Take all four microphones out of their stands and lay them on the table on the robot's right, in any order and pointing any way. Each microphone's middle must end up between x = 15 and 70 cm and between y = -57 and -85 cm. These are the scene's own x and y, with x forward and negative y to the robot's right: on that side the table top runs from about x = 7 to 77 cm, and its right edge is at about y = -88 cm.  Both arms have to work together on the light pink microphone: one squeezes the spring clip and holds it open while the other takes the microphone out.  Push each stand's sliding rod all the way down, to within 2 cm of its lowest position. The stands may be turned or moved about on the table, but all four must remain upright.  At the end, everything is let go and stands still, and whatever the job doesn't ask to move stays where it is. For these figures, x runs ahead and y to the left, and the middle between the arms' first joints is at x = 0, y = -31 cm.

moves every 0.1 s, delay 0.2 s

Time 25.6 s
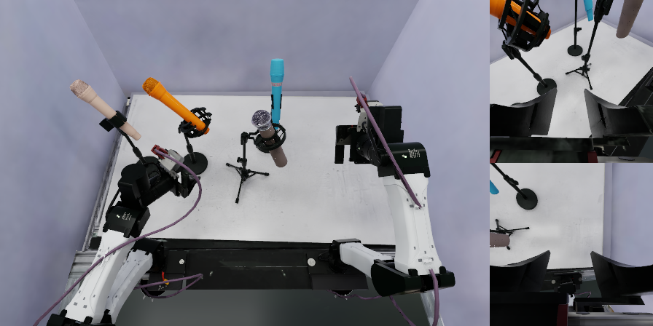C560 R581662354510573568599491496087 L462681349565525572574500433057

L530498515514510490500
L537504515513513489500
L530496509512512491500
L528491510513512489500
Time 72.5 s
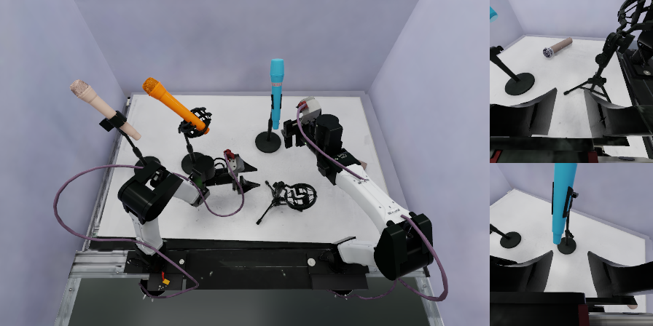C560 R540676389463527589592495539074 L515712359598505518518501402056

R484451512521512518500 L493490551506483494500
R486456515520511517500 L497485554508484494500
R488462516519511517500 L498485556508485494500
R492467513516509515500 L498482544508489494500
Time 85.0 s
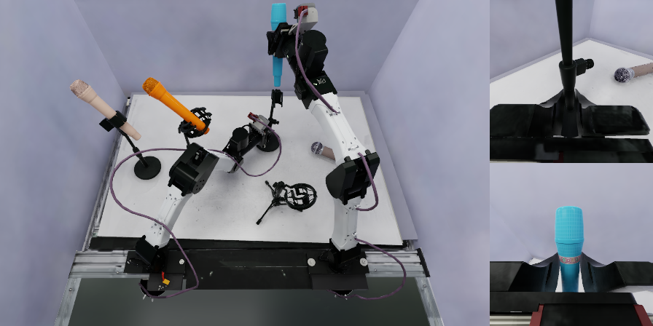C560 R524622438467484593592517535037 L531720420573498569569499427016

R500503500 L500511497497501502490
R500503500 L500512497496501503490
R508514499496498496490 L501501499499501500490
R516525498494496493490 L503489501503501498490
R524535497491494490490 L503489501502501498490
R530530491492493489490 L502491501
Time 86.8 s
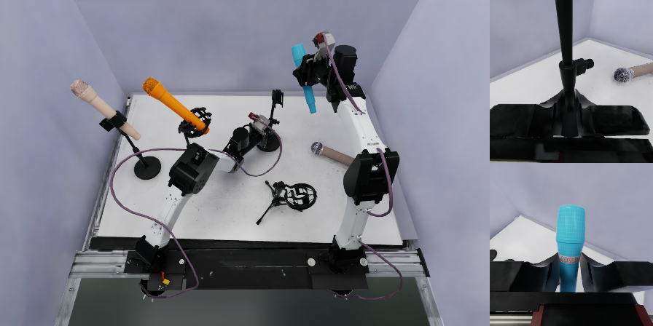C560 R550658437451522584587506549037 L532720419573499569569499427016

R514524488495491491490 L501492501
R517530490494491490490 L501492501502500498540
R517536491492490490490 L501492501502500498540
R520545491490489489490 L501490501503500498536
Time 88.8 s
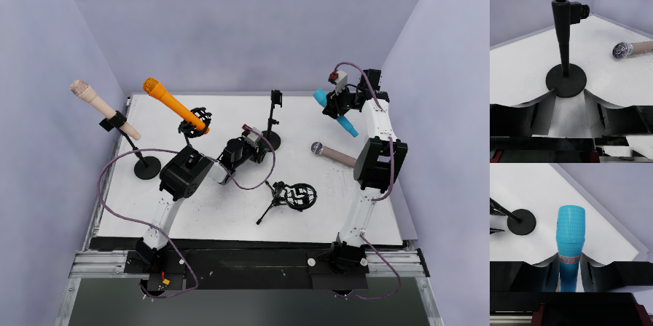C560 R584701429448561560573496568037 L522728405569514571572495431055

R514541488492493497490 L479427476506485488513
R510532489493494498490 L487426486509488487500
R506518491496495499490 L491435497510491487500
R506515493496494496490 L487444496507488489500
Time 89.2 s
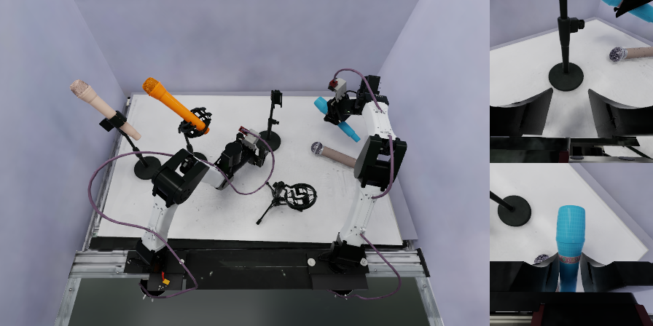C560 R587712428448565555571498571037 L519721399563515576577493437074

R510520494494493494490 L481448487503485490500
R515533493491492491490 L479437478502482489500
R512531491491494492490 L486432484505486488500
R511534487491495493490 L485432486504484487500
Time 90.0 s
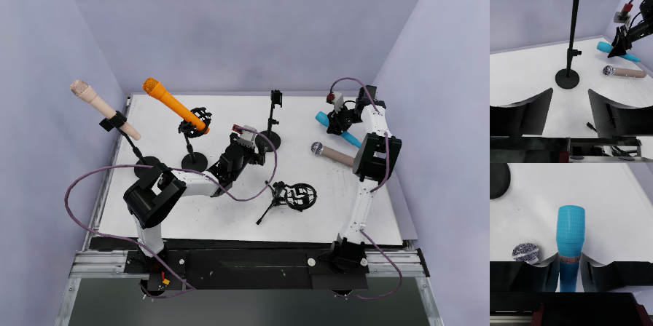C560 R593729426450575543565500576037 L513702388546514588588486455074

R503529495498498497490 L469445478499477489500
R501518496 L466447480498477489500
R500512496 L466444482499477489500
R500509495 L466440483500476488500
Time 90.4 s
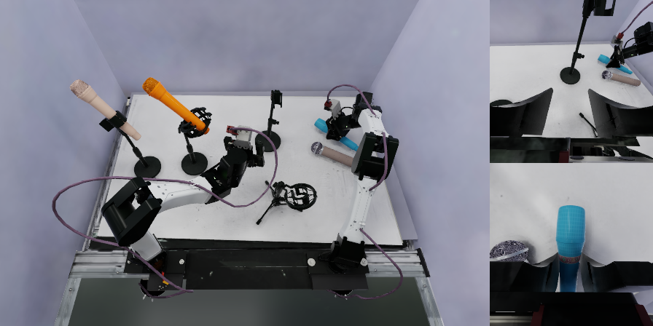C560 R595738425451577540564500577037 L508691379532518593594482471074

R500509493498498499490 L473450489502481489500
R500510493497498499490 L471453489503481489500
R500509493497498499490 L466456489503481490500
R500509493497498499490 L463450485503479489500
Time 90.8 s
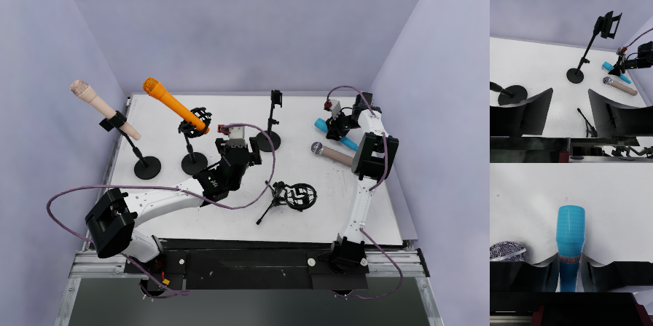C560 R595738426452577541564499577037 L502681373517520596597478487074

R500509493497498499490 L470450489505483488500
R499509493497498499490 L467449489505482487500
R499509493497498499490 L462454491505481488500
R500509493497498499490 L457454489504479489500
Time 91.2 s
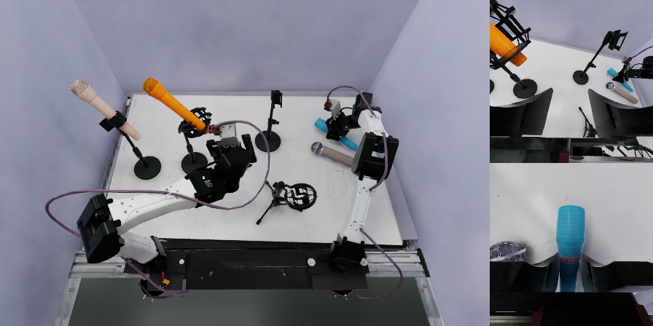C560 R595738426451577541564499577037 L495673368504521598597475501074

R500509493497498499490 L453451491505476488500
R500509493497498499490 L449450493506474488500
R500509493497498499490 L455459496506477489500
R500509493497498499490 L453467502506475491500
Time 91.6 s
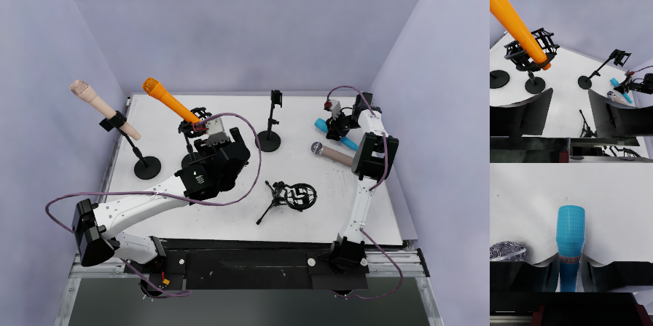C560 R595738426451577541564499577037 L487665366492522597595471515074

R500509493497498499490 L450473509505472492500
R500509493497499499490 L447476520506468492500
R500509493497499499490 L448482526506468492500
R500509493497498499490 L460489518506476495500
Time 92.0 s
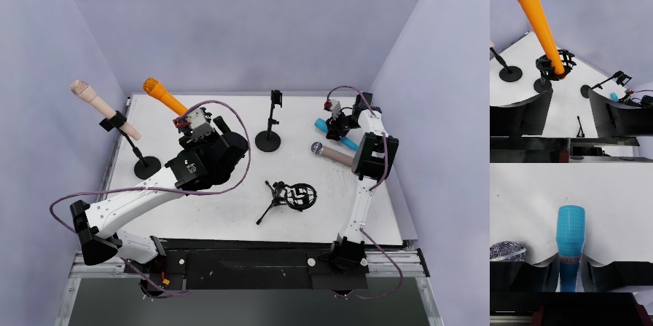C560 R595738426451577541564499577037 L475655367472522593586463535074

R500509493497498499490 L464490516506479495500
R500509493497499499490 L468487514507482496500
R500509493497499499490 L468483517508482495500
R500509493497498499490 L471484515508484496500
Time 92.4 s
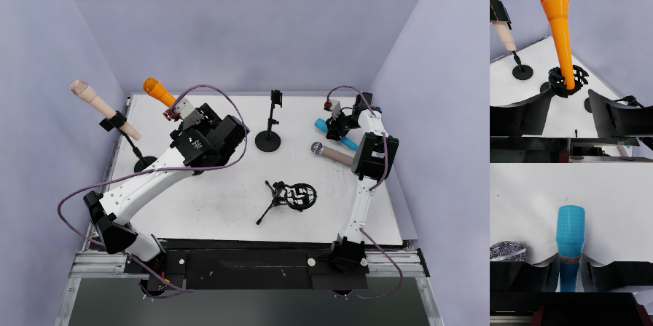C560 R595738426451577541564499577037 L466654373453525585575461553074

R500509493497498499490 L476486513508488498500
R500509493497498499490 L480486511508492499500
R500509493497499499490 L482487511508494499500
R500509493497499499490 L484487512508495499500
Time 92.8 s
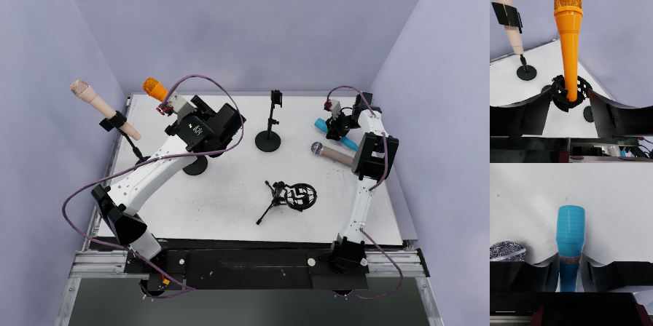C560 R595738426451577541564499577037 L460654377444526578567459562074

R500509493497499499490 L485486510508495499500
R500509493497499499490 L485483509508496498500
R500509493497499499490 L485483509508496498500
R500509493497498499490 L486484507508497498500
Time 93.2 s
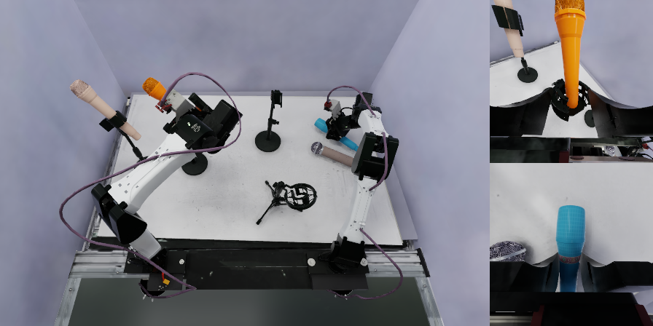C560 R595738426451577541564499577037 L458655380441525577566460564074

R500509493497499499490 L488484504508497497500
R500509493497499499490 L491483501508498497500
R500509493497498499490 L492482501508498496500
R500509493497499499490 L491483500508497496500
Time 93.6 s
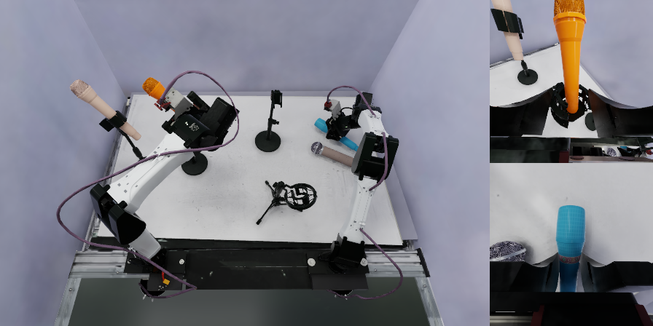C560 R595738426451577541564499577037 L456655382440524577566461564074

R500509493497499499490 L491484500507497496500
R500509493497499499490 L491484500507497497500
R500509493497499499490 L491484500507497496500
R500509493497499499490 L491484500507497496500
R500509493497499499490 L491484500507497496500
R500509493497499499490 L491484500507497496500
R500509493497499499490 L491484500507497496500
R500509493497499499490 L492485500507497497500
R500509493497499499490 L494486500507498497500
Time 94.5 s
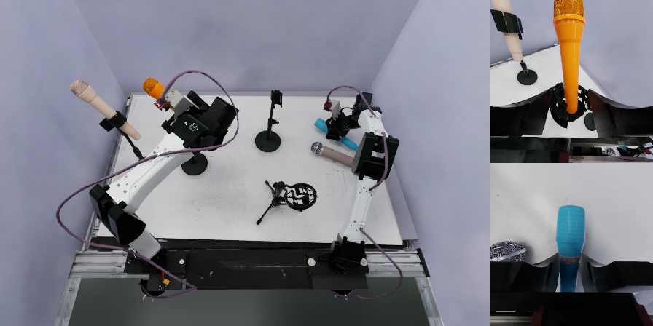C560 R595738426451577541564499577037 L456655382440524577566460564074

R500509493497499499490 L497490500505499498500
R500509493497498499490 L498494501504499500500
R500509493497499499490 L498498501
R500509493497499499490 L498500501
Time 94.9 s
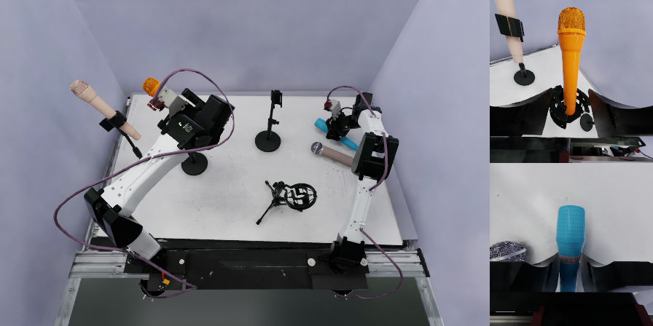C560 R595738426451577541564499577037 L454651382441523577564454562074

R500509493497499499490 L498500501
R500509493497499499490 L497500500
R500509493497499499490 L497500500
R500509493497499499490 L497500500
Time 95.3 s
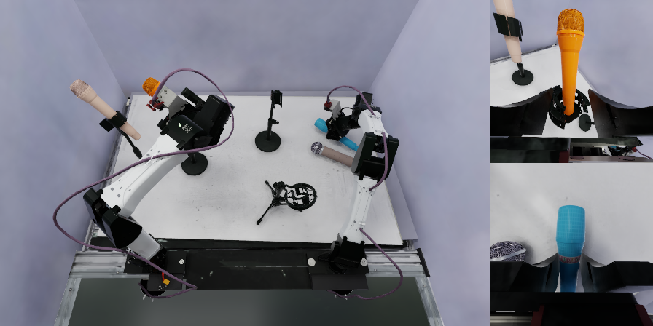C560 R595738426451577541564499577037 L455651382441522578563453562074

R500509493497499499490 L497500500
R500509493497498499490 L497500500
R500509493497499499490 L497500500
R500509493497499499490 L497500500
R500509493497499499490 L498499500
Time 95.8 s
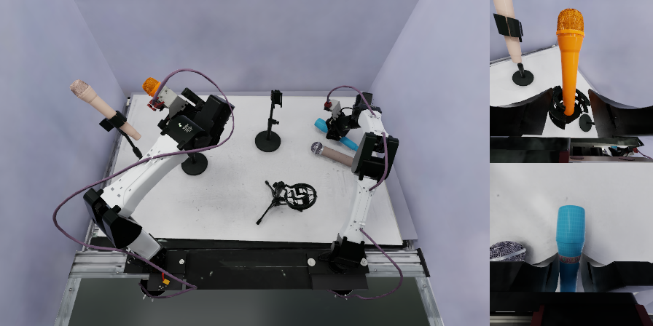C560 R595738426451577541564499577037 L455651382441522577564454562074

R500509493497498499490
R500509493497499499490
R500509493497499499490
R500504493497499499490 L492500506499499501500
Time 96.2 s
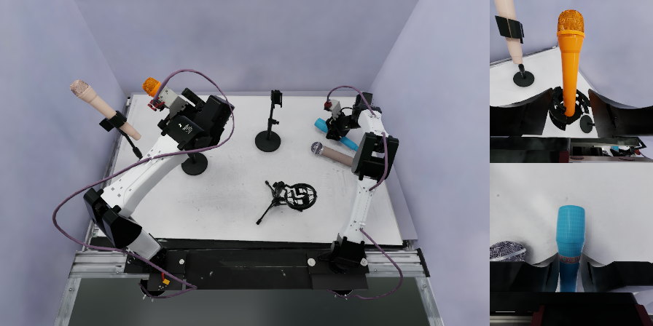C560 R595738426451577541564499577037 L454651382440521577564454562074

R500499493497499499490 L486501513
R499499493497498499526 L479503521498498501500
R500499493497499499526 L478505527
R499487492497499499525 L486505527499503500500
R498476491 L492506525499505499500
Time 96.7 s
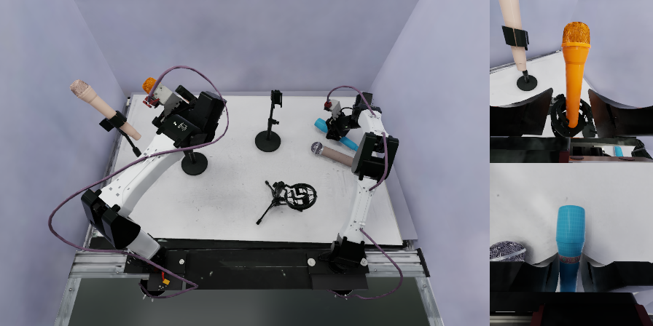C560 R595738426452577541564499577048 L447651385435520574562456566074

R494462489498501500500 L502502518500506498500
R491448489500502500500 L507499513500506497500
R490439489502503499500 L510500508500506497500
R485432486504506499505 L510504506500506497460
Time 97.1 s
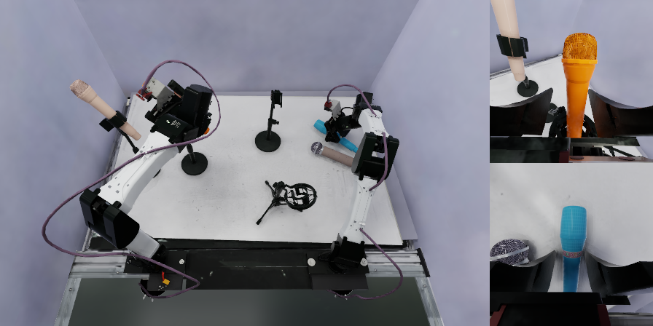C560 R595737424452578539564501577062 L441653391434519572561458567074

R478433482504507500505 L509506505500505497460
R473439480504508500500 L509509504500505497460
R479454488504507500500 L508510503498504498464
R479459488505508500500 L508510503498504499466
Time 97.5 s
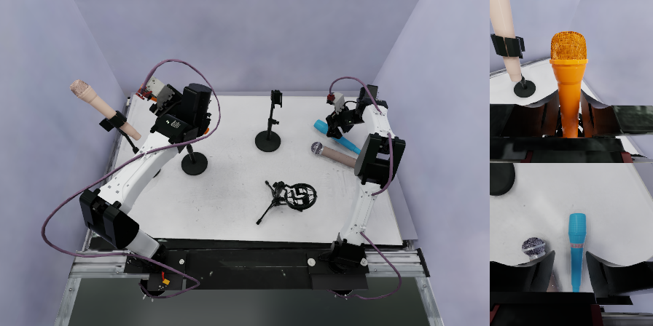C560 R593724421454578543567499574066 L442652392435519574562457566036

R478460486505510500500 L508510503497504499466
R474458480505512500500 L508510503497504499466
R478458488507510500500 L508510503497504499490
R477454490509511499500 L508510503497504499490
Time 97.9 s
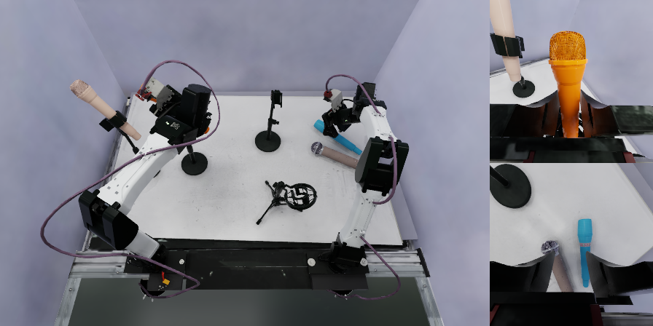C560 R586715416457577548573498568066 L442652392435518574562455565035

R477457489509512500500 L508510503497504499490
R473461481508514500500 L508510503497504499490
R478466486507511500500 L508510503497504499490
R478462488508512500500 L509515503495505500490
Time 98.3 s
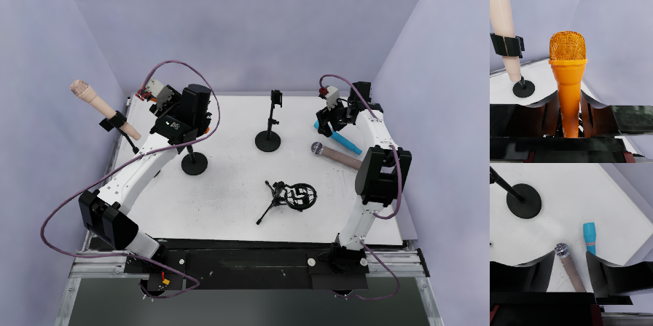C560 R579706411462574555579494561066 L442652392435518574562455565035

R479461490509514500500 L509520503493505501490
R474462483508516500500 L509524503490505502490
R478467486507513500500 L509524503490505502490
R479463488509514500500 L509523503490505502490
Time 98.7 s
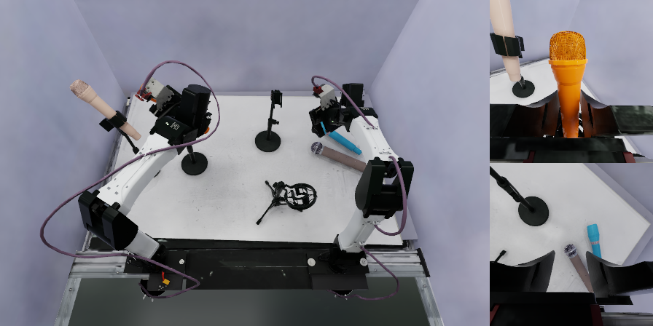C560 R571699407468572562584491553066 L442652392435518574561455565035

R480464489509516500500 L509523503490505502490
R476465484509518500500 L509523503490505502490
R479469487508514501500 L509523503491505502490
R481466488509515501500 L509523503491505502490
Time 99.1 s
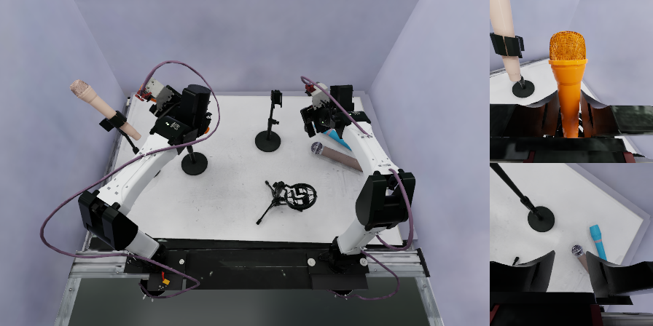C560 R562691403476568569589487544066 L442652392435518574562455565035

R483466489509518501500 L509523503491505502490
R477464487509520501500 L509523503490505502490
R480468489508515501500 L509523503490505502490
R482463490509517501500 L509523503490505502490
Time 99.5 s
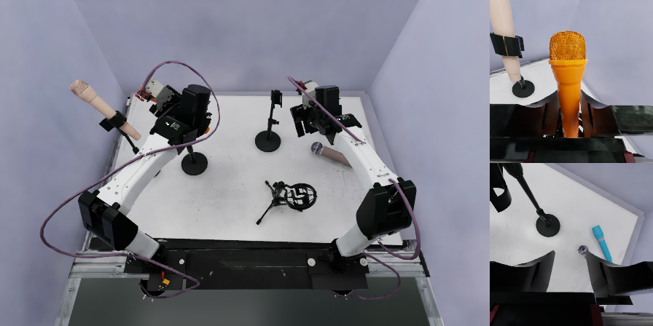C560 R553685399483565574593485534066 L442652392435518574562455565035

R485457491511520501500 L509523503490505502490
R479451491512522501500 L509523503491505502490
R482459491510517502500 L509522503491505502490
R485463492509518501500 L509522503491505502490
